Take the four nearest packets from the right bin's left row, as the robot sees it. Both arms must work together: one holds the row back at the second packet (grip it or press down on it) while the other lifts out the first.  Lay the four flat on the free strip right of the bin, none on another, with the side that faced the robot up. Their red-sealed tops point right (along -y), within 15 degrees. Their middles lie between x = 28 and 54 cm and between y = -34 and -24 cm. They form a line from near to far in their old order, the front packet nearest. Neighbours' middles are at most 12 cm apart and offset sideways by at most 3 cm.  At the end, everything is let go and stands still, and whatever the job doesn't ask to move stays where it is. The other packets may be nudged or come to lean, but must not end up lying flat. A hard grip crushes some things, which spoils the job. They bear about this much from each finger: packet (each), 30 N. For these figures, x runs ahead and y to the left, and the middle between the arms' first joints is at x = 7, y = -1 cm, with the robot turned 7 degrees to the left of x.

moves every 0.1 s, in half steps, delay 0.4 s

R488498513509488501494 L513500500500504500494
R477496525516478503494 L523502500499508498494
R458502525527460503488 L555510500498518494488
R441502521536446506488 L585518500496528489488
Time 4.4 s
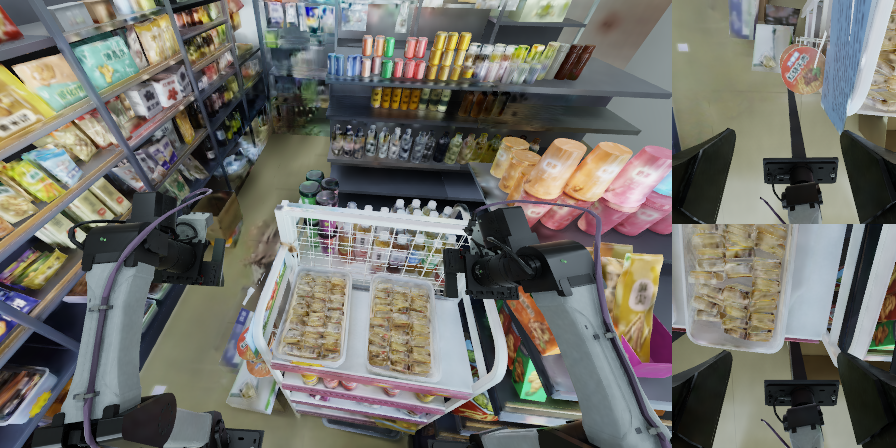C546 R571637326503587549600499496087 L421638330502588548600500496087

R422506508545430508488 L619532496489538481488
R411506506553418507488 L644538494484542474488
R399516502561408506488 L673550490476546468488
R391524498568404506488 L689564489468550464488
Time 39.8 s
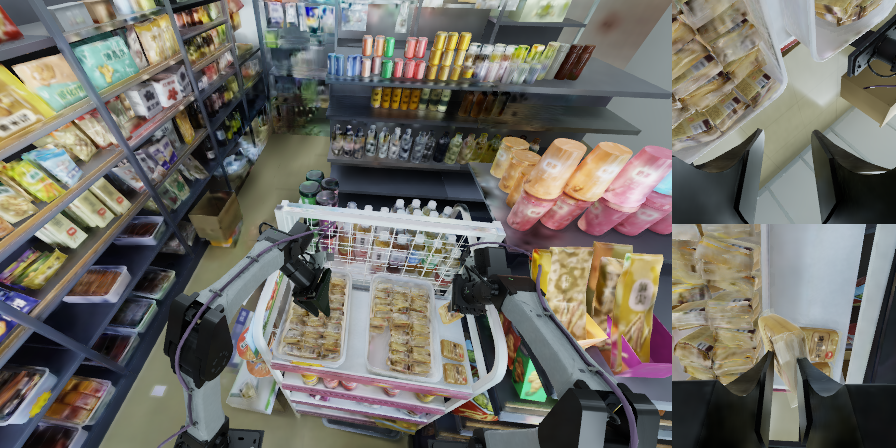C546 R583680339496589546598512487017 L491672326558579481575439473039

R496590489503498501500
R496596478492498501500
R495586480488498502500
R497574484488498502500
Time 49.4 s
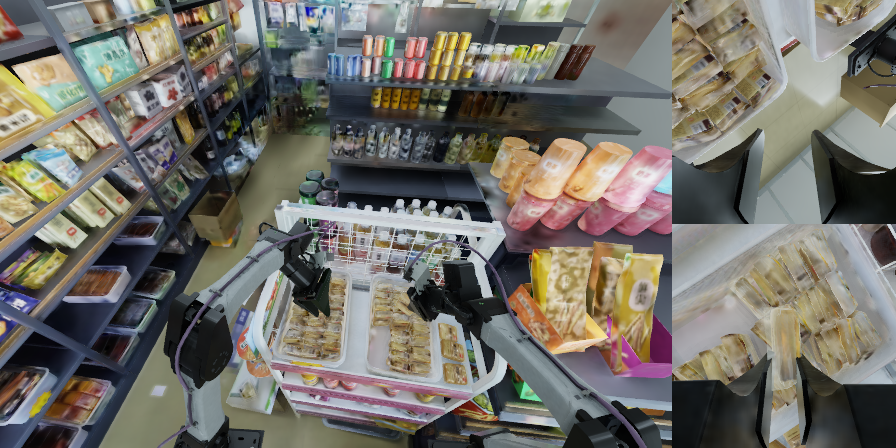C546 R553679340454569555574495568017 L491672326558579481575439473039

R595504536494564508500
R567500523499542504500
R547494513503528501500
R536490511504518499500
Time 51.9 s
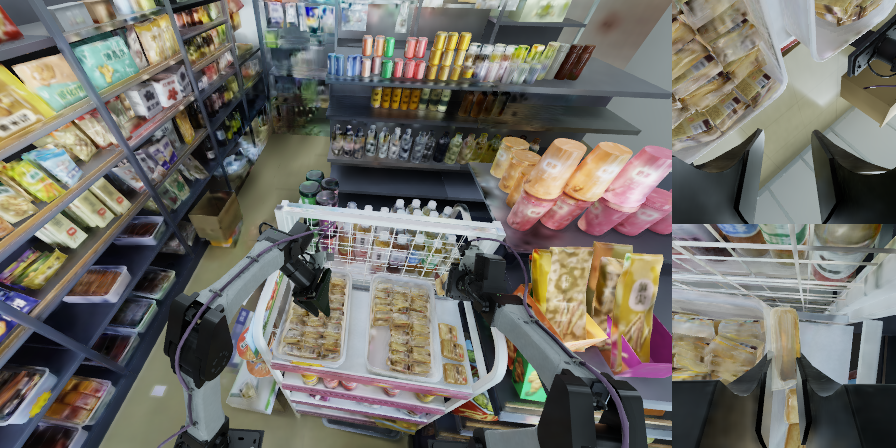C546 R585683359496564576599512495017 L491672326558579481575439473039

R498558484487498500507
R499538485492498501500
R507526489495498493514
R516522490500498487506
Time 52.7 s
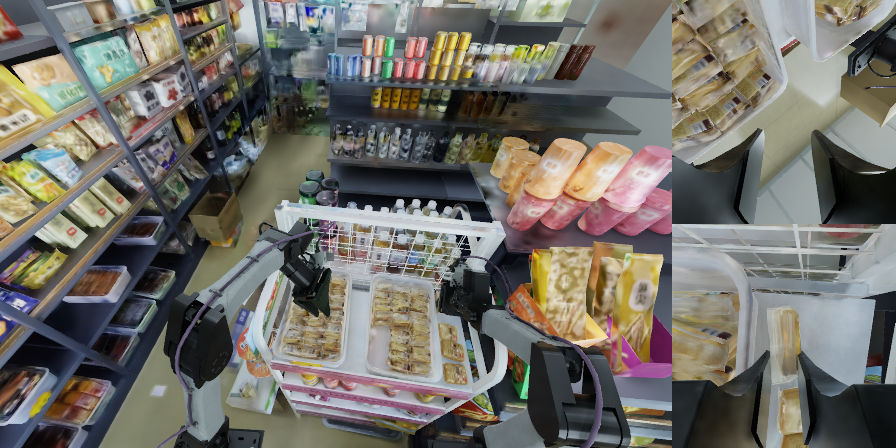C546 R585702355496573569599511493023 L491672326558579481575439473039

R522550473487496481505
R516548473487496488500
R511538477490496491506
R505532479491496493505
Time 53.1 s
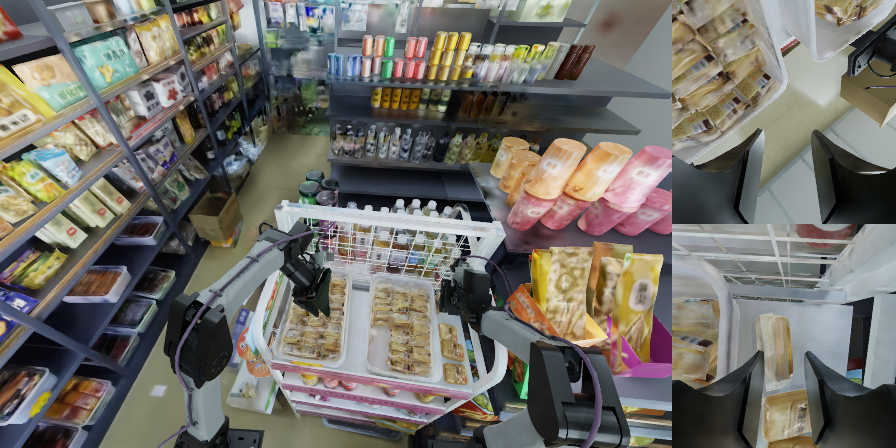C546 R589703355505571570600501492035 L491672326558579481575439473039

R503530480492496494500
R501528478492496494500
R501528478492496496500
R501528478492496496500
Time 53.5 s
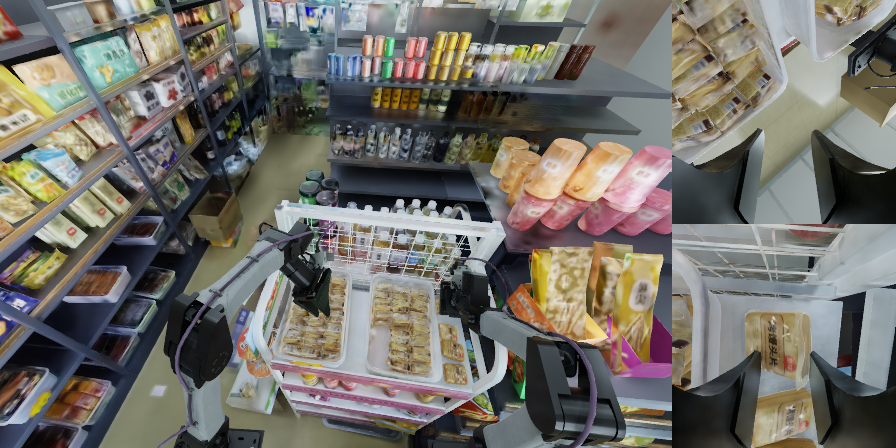C546 R591706355508573568600497492040 L491672326558579481575439473039

R498524482492496496509
R499514490495496498509
R493486498504496499506
R485462501512496498500
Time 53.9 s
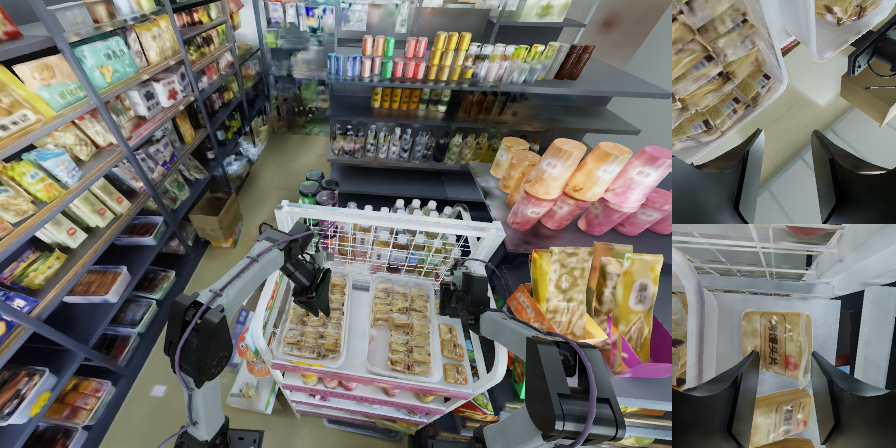C546 R591707353508573567600496492041 L491672326558579481575439473039

R479432501521494499500
R477398506529494498500
R475388488523498500500
R473402461510502505500
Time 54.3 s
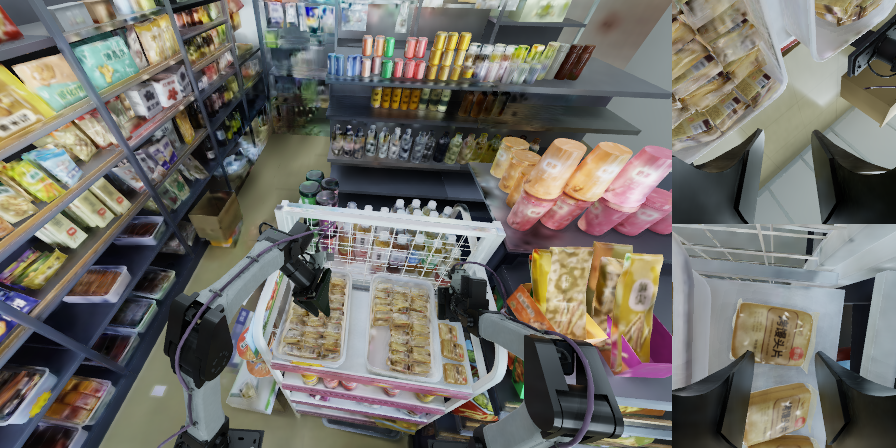C546 R591709352508575566600495494050 L491672326558579481575439473039

R474424426486510509512
R475438405469516513512
R471428411462520513517
R471408423462522513511
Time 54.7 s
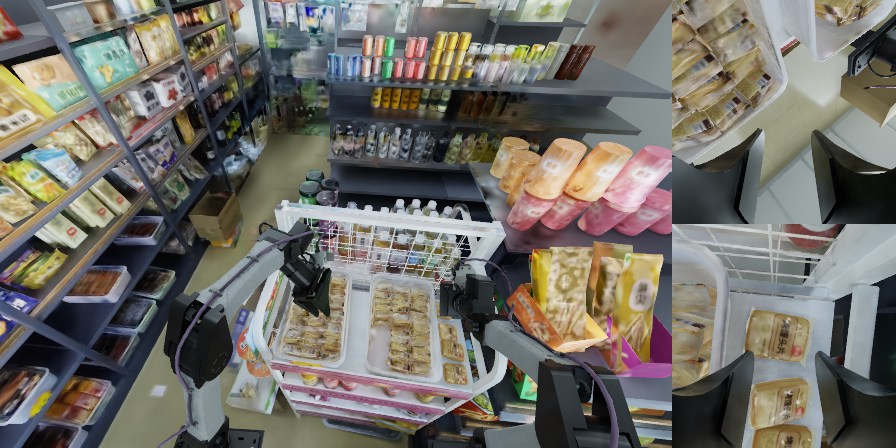C546 R589694352508565576600494495050 L491672326558579481575439473039

R471402449470520511509
R475406464475516509500
R481434477482512509500
R485464486485508505500
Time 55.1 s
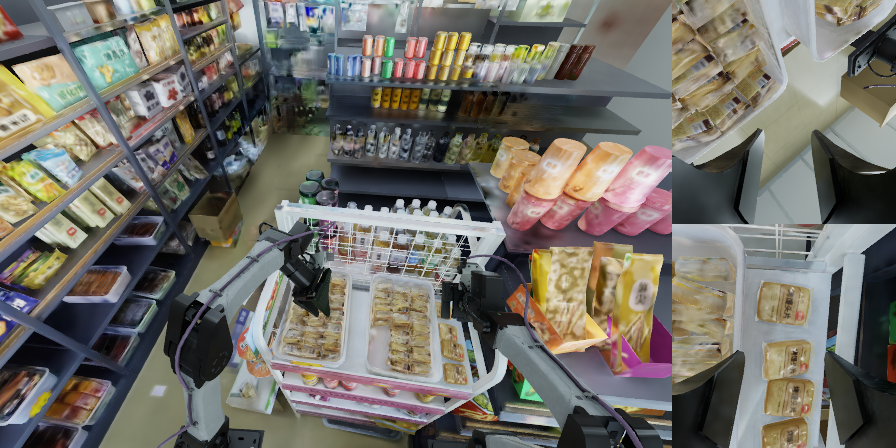C546 R587685343509572568599496490069 L491672326558579481575439473039

R490490482487506505500
R489496481489506504500
R490490484493504505500
R490486489497504503500
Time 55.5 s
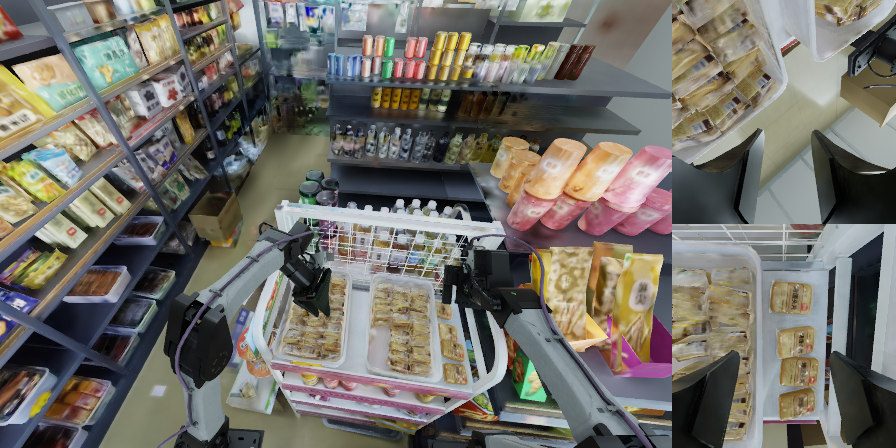C546 R584670343511576564599499485074 L491672326558579481575439473039

R490484491
R490484491
R491486493
R495490493
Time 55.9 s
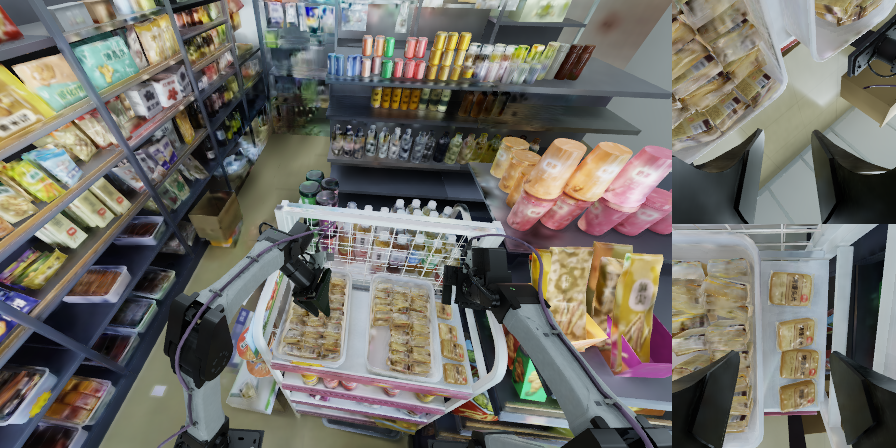C546 R584671342511579561599498484074 L491672326558579481575439473039

R498494494
R499496498
R500496500
R501494502
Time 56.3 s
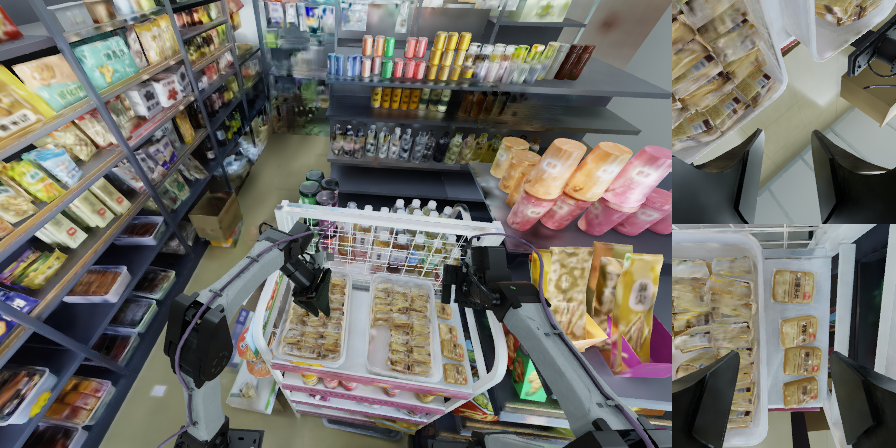C546 R583670342511579560599499483074 L491672326558579481575439473039

R501494502
R501494502
R501496502
hold
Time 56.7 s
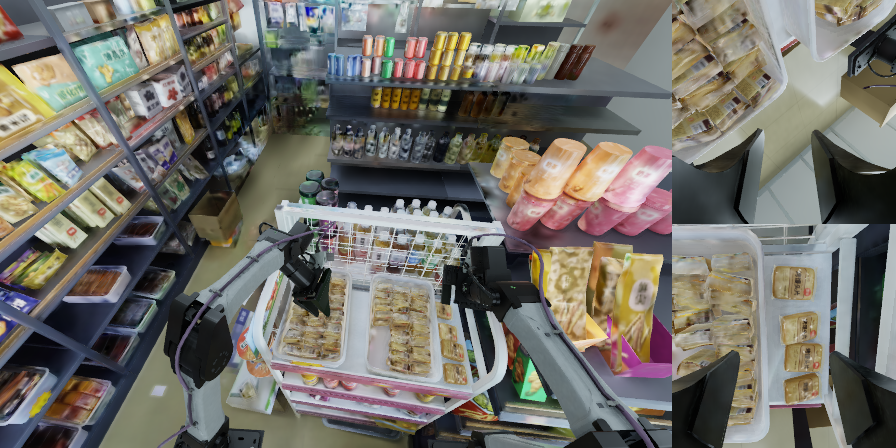C546 R583670341511580559598499483074 L491672326558579481575439473039

hold
hold
hold
hold
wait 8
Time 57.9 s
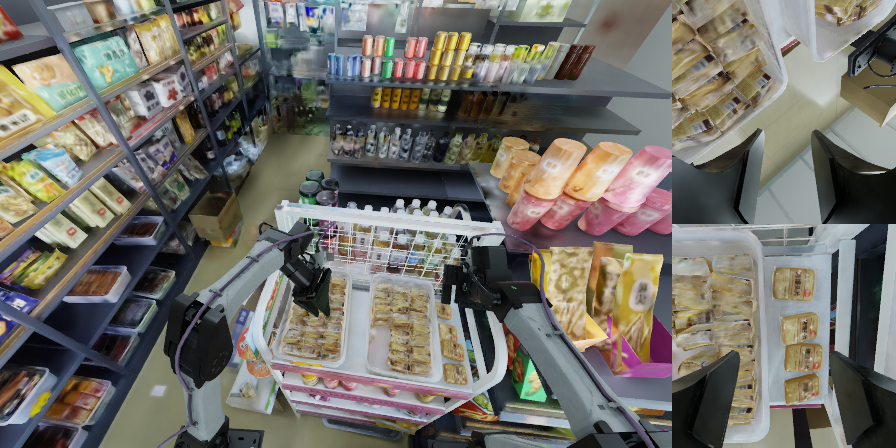C546 R583669341511580560598499483074 L491672326558579481575439473039

hold
hold
hold
hold
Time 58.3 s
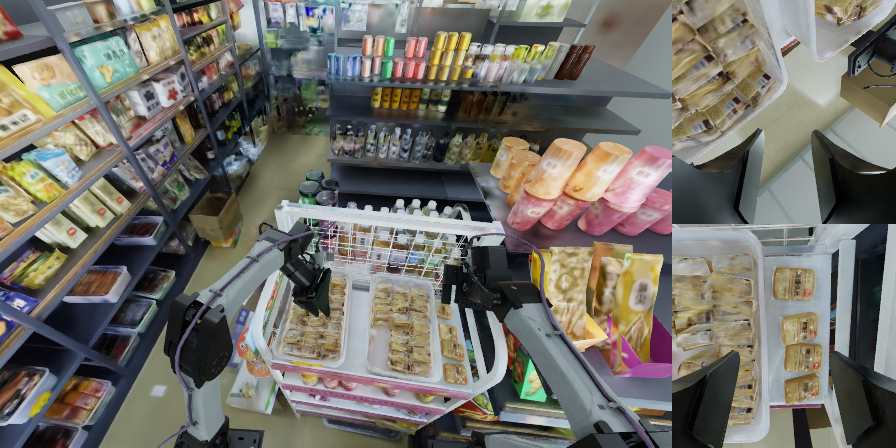C546 R583669341511580560598499483074 L491672326558579481575439473039

done
